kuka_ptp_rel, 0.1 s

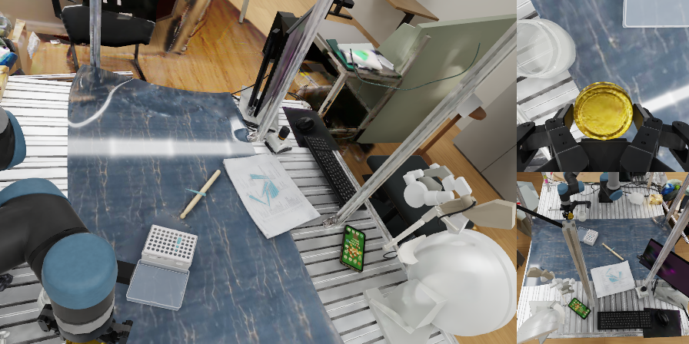R joints -243 -85 128 -132 -90 -129, 310 -319 99, 0 0 -100, 91 -41 0, 68. Camera 325 -508 782, 46 56 -69, 89 -31 34

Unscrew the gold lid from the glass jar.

PTP_REL {A1 -0.02, A2 2.38, A3 0.91, A4 -3.29, A5 0.00, A6 -0.03}
GRIP(60.2)
